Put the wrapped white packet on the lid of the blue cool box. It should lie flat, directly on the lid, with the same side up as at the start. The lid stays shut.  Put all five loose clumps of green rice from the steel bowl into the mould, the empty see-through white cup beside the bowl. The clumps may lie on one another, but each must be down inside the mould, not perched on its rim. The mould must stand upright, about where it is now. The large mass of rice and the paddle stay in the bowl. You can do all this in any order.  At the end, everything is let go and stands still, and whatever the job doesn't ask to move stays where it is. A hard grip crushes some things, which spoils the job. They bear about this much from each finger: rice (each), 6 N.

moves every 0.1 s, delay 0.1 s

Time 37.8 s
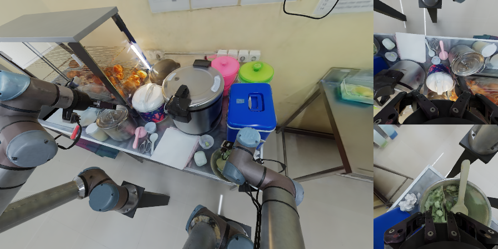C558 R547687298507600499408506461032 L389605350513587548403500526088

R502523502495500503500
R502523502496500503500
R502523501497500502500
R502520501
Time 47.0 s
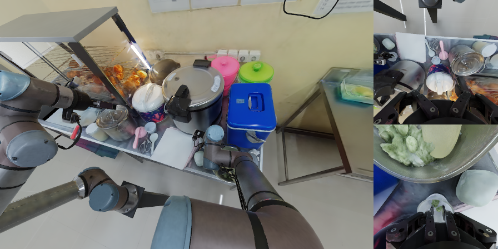C558 R504700336487595528414503449025 L389605350513587548403500526088

R504477495502500499506
R504477494503500499506
R503477492
R503477492503500498500
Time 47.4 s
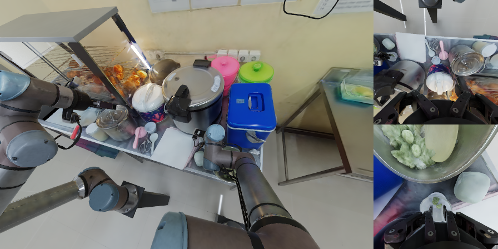C558 R505694334487595529414504449031 L389606350513587548403500526088

R503477492503500498500
R503477492502500498500
R503478492502500498500
R503478491
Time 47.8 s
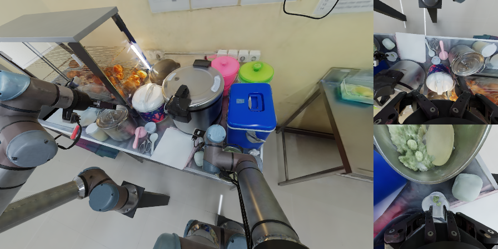C558 R505689333489594531414507449031 L389605350513587548403500526088

R503478491502500499500
R502478491503500499500
R502483493
R501488495
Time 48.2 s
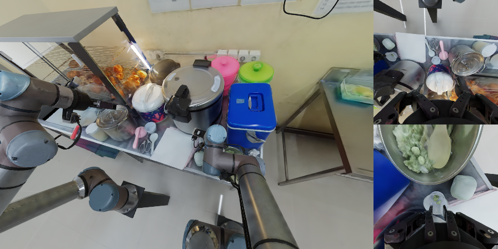C558 R506684331490594533414508449031 L389605350513587548403500526088

R501493497
R501496498
R501498499
hold
